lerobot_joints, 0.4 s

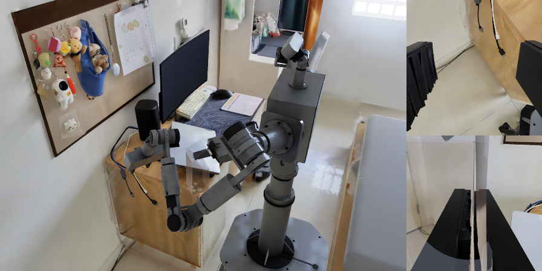R joints 103 -114 -119 -87 -44 13 41, 316 104 153, 73 68 -6, 68 -73 1, 3. L joints 54 73 -84 -115 -37 101 -15, 471 327 212, 48 -32 -82, -57 -82 -1, 58. Camera -168 1226 1098, 31 -77 -56, -93 -37 0
{"right_j1.pos": 103.2, "right_j2.pos": -113.6, "right_j3.pos": -118.9, "right_j4.pos": -86.9, "right_j5.pos": -44.4, "right_j6.pos": 13.4, "right_j7.pos": 40.6, "right_grip.pos": 4, "left_j1.pos": 53.9, "left_j2.pos": 73.0, "left_j3.pos": -84.2, "left_j4.pos": -115.4, "left_j5.pos": -37.4, "left_j6.pos": 100.6, "left_j7.pos": -15.2, "left_grip.pos": 80}

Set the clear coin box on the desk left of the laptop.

{"right_j1.pos": 103.3, "right_j2.pos": -113.4, "right_j3.pos": -118.9, "right_j4.pos": -86.9, "right_j5.pos": -43.2, "right_j6.pos": 13.5, "right_j7.pos": 40.2, "right_grip.pos": 28, "left_j1.pos": 53.9, "left_j2.pos": 73.1, "left_j3.pos": -84.3, "left_j4.pos": -115.4, "left_j5.pos": -37.4, "left_j6.pos": 100.7, "left_j7.pos": -15.1, "left_grip.pos": 81}
